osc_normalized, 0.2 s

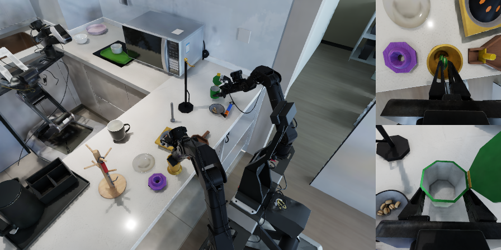R 512 -445 55, 82 25 -51, 30 -95 1, 63. L 376 144 93, 46 -11 -88, -13 -99 5, 10. Camera -49 611 996, 41 -55 -73, -80 -60 1

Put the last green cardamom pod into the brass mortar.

[0.016, -0.007, -0.093, 0.040, -0.021, -0.026, 0.57, 0.000, 0.000, 0.000, 0.000, 0.000, 0.000, 0.86]
